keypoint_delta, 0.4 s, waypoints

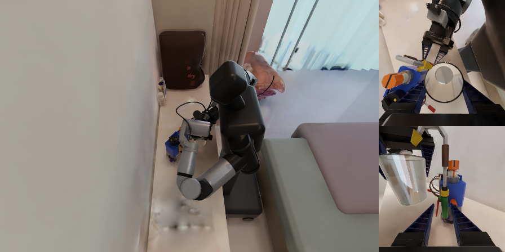R 22 1023 710, -66 -1 -75, -75 0 66, 44. L 64 946 647, 15 87 47, 95 0 -31, 77. Camera 1118, 0 79 61, 100 0 0

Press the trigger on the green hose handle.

R513500516504500498497500504 L478495399442497533515506471
